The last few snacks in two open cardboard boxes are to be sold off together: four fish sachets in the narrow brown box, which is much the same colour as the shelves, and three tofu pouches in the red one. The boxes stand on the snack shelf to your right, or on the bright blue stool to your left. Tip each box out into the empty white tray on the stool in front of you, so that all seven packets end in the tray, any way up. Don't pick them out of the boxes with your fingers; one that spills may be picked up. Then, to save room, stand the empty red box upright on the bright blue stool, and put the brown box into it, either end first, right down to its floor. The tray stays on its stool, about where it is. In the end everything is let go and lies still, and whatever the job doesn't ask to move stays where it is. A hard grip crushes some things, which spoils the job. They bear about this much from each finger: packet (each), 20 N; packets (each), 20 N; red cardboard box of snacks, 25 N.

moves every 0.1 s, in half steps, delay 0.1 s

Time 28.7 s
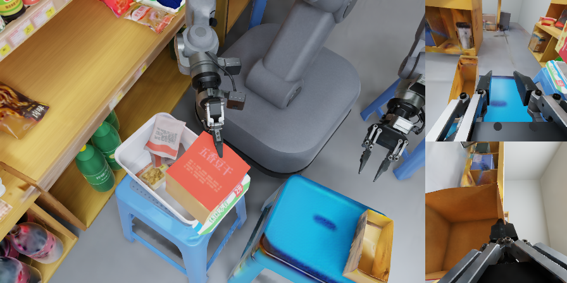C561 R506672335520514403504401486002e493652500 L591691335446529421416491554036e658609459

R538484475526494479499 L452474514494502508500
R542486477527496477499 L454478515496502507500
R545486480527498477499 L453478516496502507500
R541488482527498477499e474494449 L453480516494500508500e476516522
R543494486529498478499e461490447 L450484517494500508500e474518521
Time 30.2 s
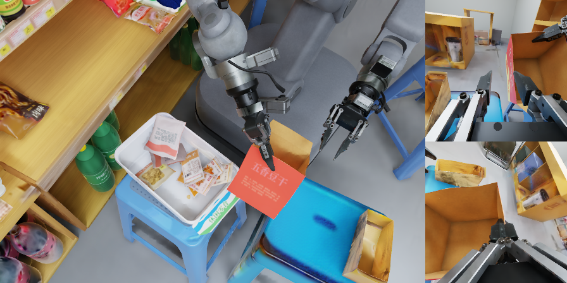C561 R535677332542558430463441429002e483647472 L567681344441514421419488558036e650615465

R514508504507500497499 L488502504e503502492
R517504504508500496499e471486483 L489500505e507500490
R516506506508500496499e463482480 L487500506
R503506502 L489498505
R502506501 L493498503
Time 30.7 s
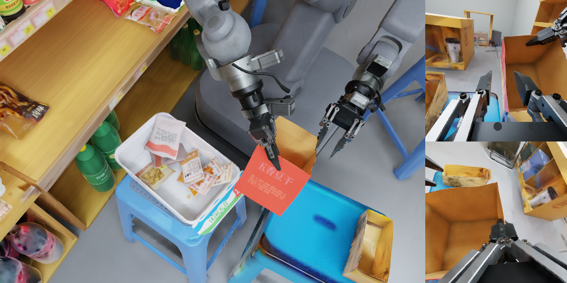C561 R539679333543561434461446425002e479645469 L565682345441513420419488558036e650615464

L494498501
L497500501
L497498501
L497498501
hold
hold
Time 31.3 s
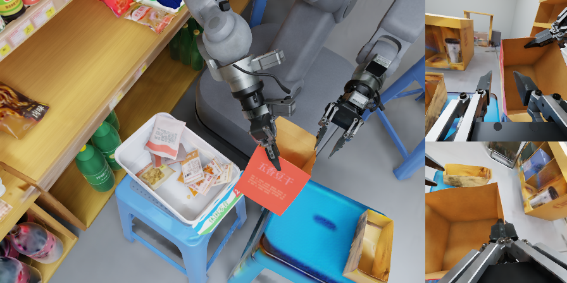C561 R539679333543561434461446425002e479645469 L564681345441513420419488558036e650616464

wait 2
L489502498498496506500
L480504494496492509500
L471508478497494508500
L472508459
L485502468e505518465
L486502474e509514465
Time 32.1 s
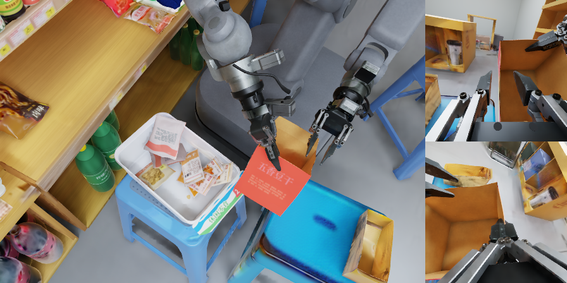C561 R539679333543561434461446425002e479645469 L559682341444509418418485555036e645622463

L483508474
L481504471
L491502482
L493502486501500498493
L493504486501500498493
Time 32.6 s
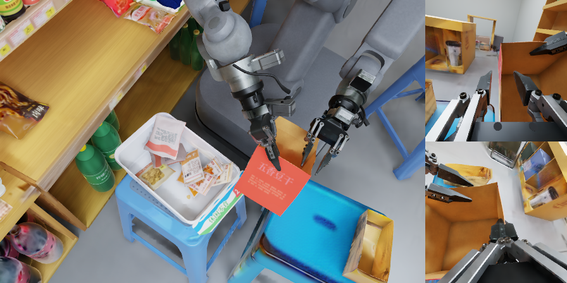C561 R539679333543561434461446425002e479645469 L556683335444509418418485555035e645626457

L491500484498500499486e506508477
L493500486500500500487e507506476
L492502487500502500490
L492502487
L493504488
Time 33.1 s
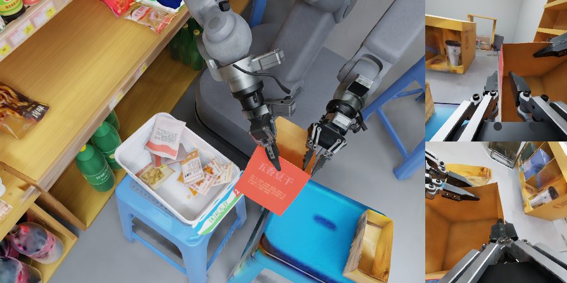C561 R539679333543561434461446425002e479645469 L554683331444509418418485555019e645628453

L497504493500500500489
L499502497500500500493
L500502500500500500492
hold
hold
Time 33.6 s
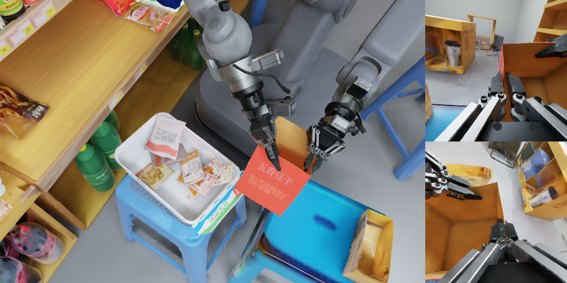C561 R539679333543561434461446425002e479645469 L553683330444509418418485555008e644629452

hold
hold
hold
hold
L500500500500500500495
L500500500500500500495
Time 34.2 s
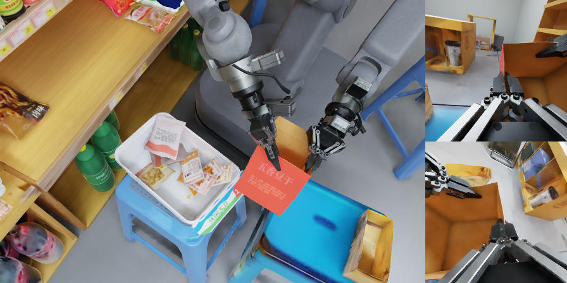C561 R539679333543561434461446425002e479645469 L553683330444509418418485555003e644629452

hold
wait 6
R500498500501500498535
R500498500501500498535
R498500499500500500529
R499502502500500500511
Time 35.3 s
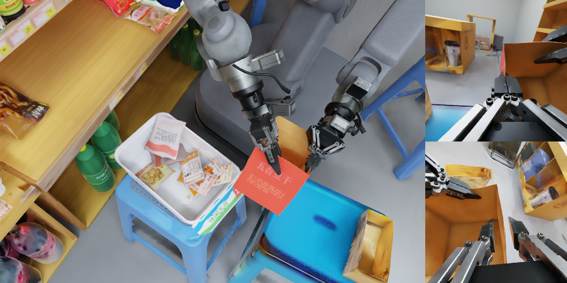C561 R539679333544561434461447425026e479645469 L553683330443509418418485555002e644629452

hold
hold
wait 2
R487482520
R475464541
R480470530
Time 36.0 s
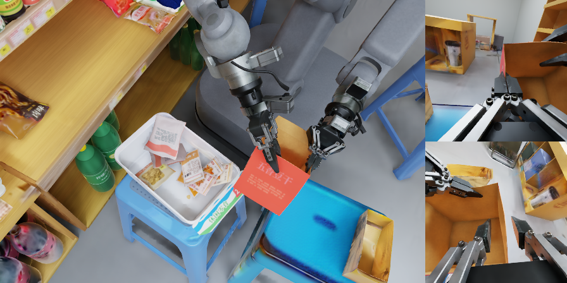C561 R537677336544562434461447424036e477645471 L553683330444509418418485555002e644629452

R477478535501506498500e468492527
R469480549504510498500e465494541
R460474560503508499500
R480480537
R474490535501508498500 L509506494505500496499
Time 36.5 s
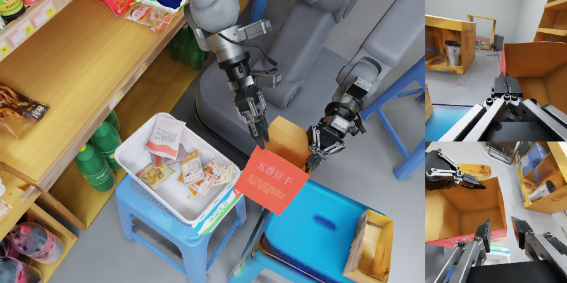C561 R530672346541562433457449426036e470644481 L553683330444509418418485555002e645628452

R463498548505514496500 L519514486510502492499
R451498559505518496500 L526512479509502489499
R469496539502512497500e517510550 L517506485504500493499
R470502538502512497500e526512554 L518510483508500491499
R462506546504516493500 L528520476515500488499
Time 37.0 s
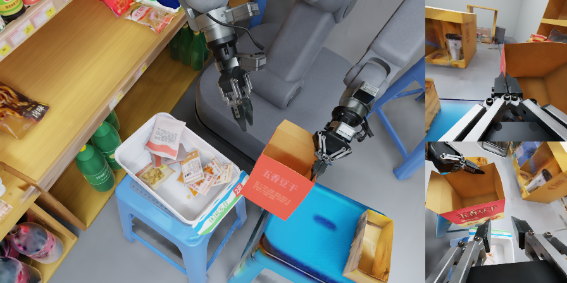C561 R521671357535563431448452430036e470645493 L557687327444518419417486554002e648626449

R450510556506518494500 L536516464514500486499
R465506537502512497500e528506552 L523508477508500491499
R465508537502514497500e543510555 L523512477509500489499
R460512545503518492500 L529528471514500486499
R452516554504522493500 L537526460514500486499
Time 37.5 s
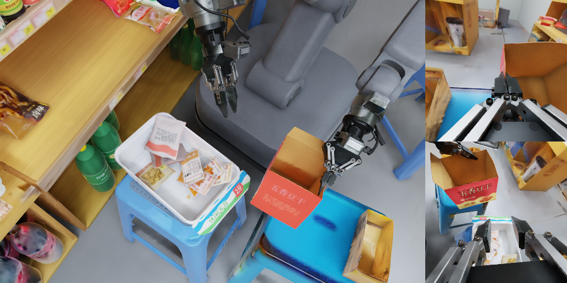C561 R511673367528564429437456436036e477646507 L563693322447534423416487552002e652624444

R464512539502514497500 L522514471508500491499
R468512537502514497500e551504549 L522518471509500489499
R457516543503518495500e566502556 L527530467514500486499
R453520553504522491500 L536530454514498483499
R467512535502516494500 L524518468509498489499
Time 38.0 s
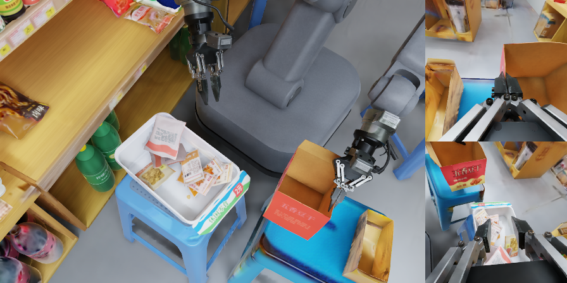C561 R500677377519565427426460445036e486646521 L570701314452550428414491551002e655623436

R464514536501516496500 L523518470509500489499
R458518541502518494500e565492546 L528526466513500487499
R447526554502522494500e576490551 L533526455514498486499
R467516535502516494500 L520516467508498491499
R465518537502516494500 L515518474504498493499
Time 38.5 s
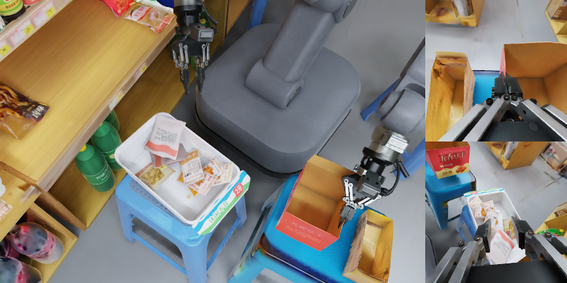C561 R490681387510565425417464457036e498643532 L576707307458562434413494549002e655624427

R457516539499518494500e555486532 L515534481507500493499
R447526551500522493500e565482536 L516540480510500492499
R464518536501516496500 L512528486506500494499
R462520535501516496500 L504520493
R457522539499520494500 L500524500
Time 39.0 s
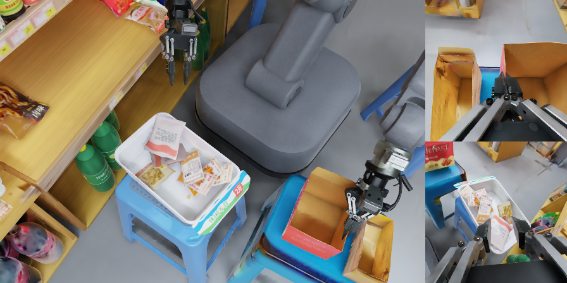C561 R480685396502564424411467470036e508640539 L579714303462568437413496548002e653626421

R447530551500524493500 L500528500
R467522535499514494500 L499520502
R464522536499514494500 L499518502
R456524540499520494500 L497518501
R461522536501518496500 L499516502
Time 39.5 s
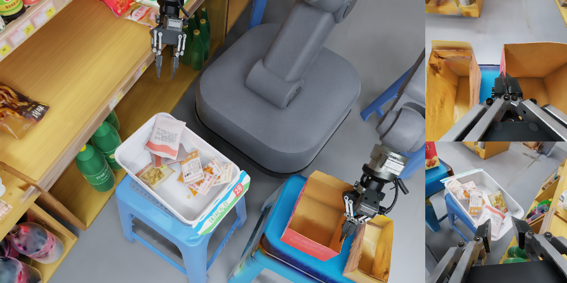C561 R470689405494563423406471484036e515636544 L579718302462568437413496548002e652627420

R486512517499508497500e498490513 L499508502500500500535
R498502503e486494510 L500502500500500500535
R503504502 L499502502500500500529
R504502501 L499502502500500500512
hold
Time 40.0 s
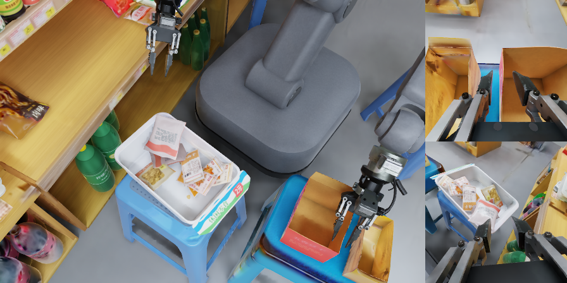C561 R466691408490563423405472490036e517634546 L579720302462568437413496548033e651628420

hold
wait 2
L509480516
L518458531
L522442536
L517440528
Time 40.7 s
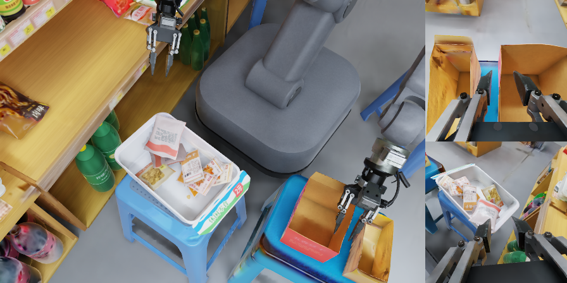C561 R467691408490563423404472490036e517634546 L581717306462568437412496548035e654626423

L512446522
Re485498504 L510458517
Re484498506 L508466513
L509472508
L507474507
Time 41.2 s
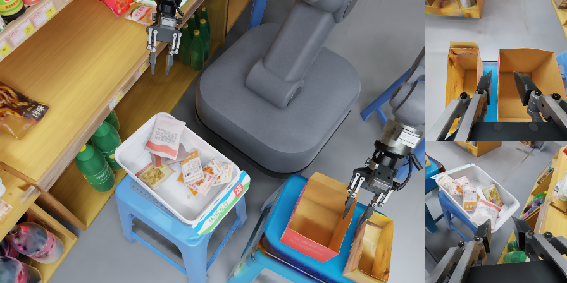C561 R467692408490563423404472489036e515634547 L584706312462568437413496548035e660618430

L507478504e503494514
L505482503e501496513
L504484505
L504484505
L504484505
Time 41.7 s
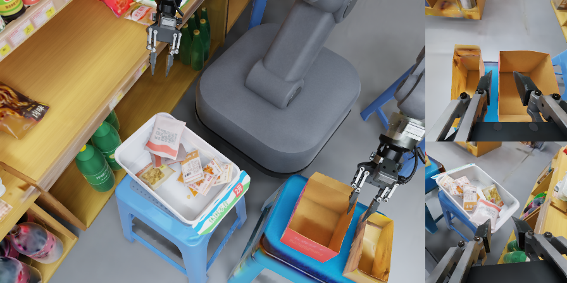C561 R467692408490563423404473490036e515634547 L585701314462568437413496548035e661616432

L503488502
L503494502
hold
hold
hold
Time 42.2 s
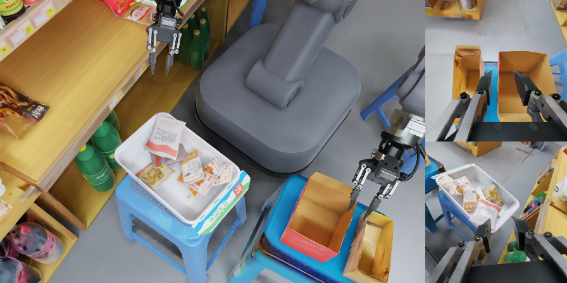C561 R467692408490563423404473490036e515634547 L585700314462568437413496549035e662615433

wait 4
L528504502502500501540
L555508504503500499540
L577518508502500497540
L575520510501500498525
L572522512503500499513
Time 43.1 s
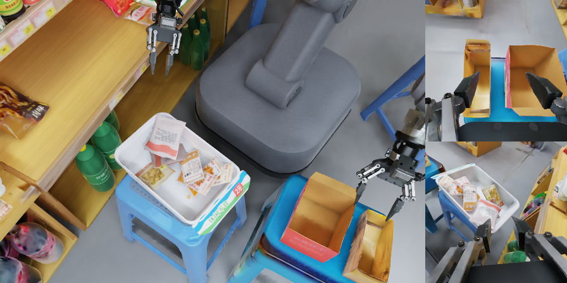C561 R467692408490563423404473490036e515634547 L593701315462568438413495549075e664611435

L568530517504500498505
L563538521
L564542524
L556550528504500498500
L545552530
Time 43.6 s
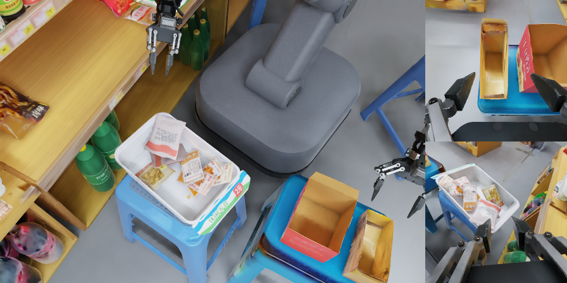C561 R467692408490563423404473490036e515634547 L608708319461569439413495549087e666606439

L530548527
L522542524504500498500
L515534517
L506526513e490514508
L503524514e491514511
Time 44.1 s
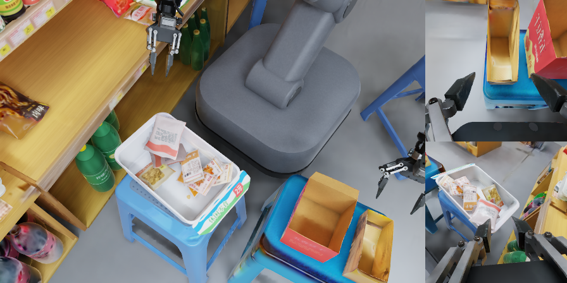C561 R467692408490563423404473490036e515634547 L617718325463571440413495548087e666607440

L502520511
L502516508
L502516508
L502516508
L501516510
